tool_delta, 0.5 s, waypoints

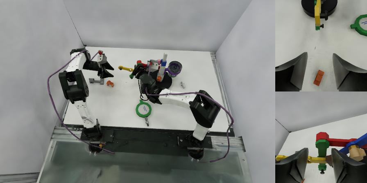R 16 693 540, -9 2 100, 91 41 8, 48. L -166 749 545, 94 33 8, 8 1 -100, 50. Camera 930, 0 88 47, 100 0 0

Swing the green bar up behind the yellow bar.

R493503517500498498501 L499500500500500500501
